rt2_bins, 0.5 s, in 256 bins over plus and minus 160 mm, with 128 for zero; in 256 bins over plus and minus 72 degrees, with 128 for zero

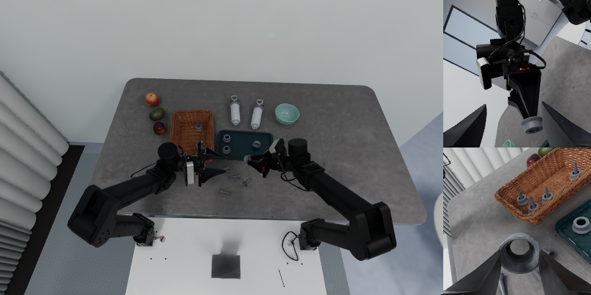R 258 -89 169, 30 88 -38, 80 -44 -40, 31. L 200 20 238, -1 -100 -1, -51 1 -86, 47. Camera -185 22 953, 54 0 -84, 2 -100 1

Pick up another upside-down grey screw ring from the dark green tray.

0 89 155 167 158 127 154 255 128 128 128 128 128 128 115
